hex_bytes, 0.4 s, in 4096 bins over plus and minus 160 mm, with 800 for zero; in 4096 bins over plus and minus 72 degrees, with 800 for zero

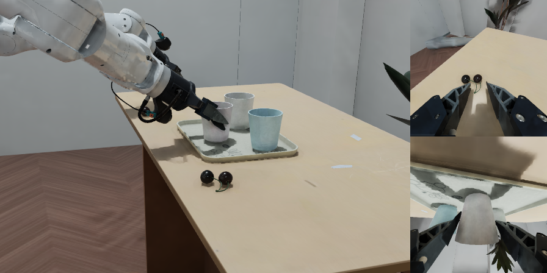R 25 332 1214, 74 57 36, -43 0 90, 71. L -91 329 1621, 52 67 53, 72 0 -69, 32. Camera 387, 0 30 96, 100 0 0

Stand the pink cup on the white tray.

80E7FE7F78057F97F70007B17FC8CD8008008009AD
